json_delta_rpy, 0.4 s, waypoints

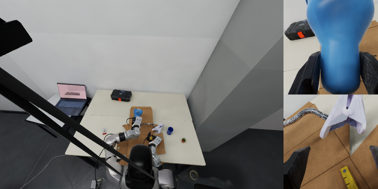R 326 -104 90, 94 -14 -31, -28 -84 -46, 82. L 435 58 187, 96 4 -27, -4 -96 -29, 45. Camera -79 -15 1034, 69 4 -72, 5 -100 0

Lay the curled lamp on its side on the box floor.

{"right": {"position": {"x": 18.8, "y": -9.6, "z": -3.2}, "rotation": {"roll": -1.5, "pitch": 0.4, "yaw": -0.5}, "grip": 1.00}, "left": {"position": {"x": -0.1, "y": -0.2, "z": 0.0}, "rotation": {"roll": 0.0, "pitch": 0.1, "yaw": -0.1}, "grip": 0.00}}
